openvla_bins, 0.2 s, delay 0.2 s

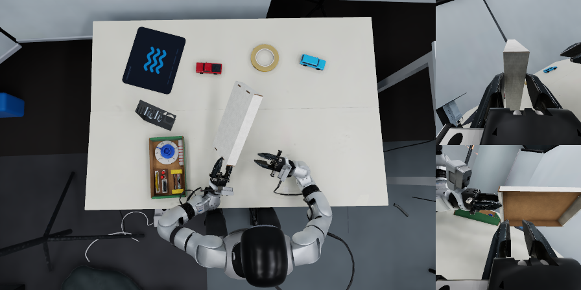R 146 48 1081, -94 -27 -22, 34 -86 -37, 22. L 29 56 1064, 32 -89 -34, 88 14 46, 34. Camera 1222, 0 -11 -99

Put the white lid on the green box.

128 128 128 128 128 128 69 116 144 130 127 107 121 0
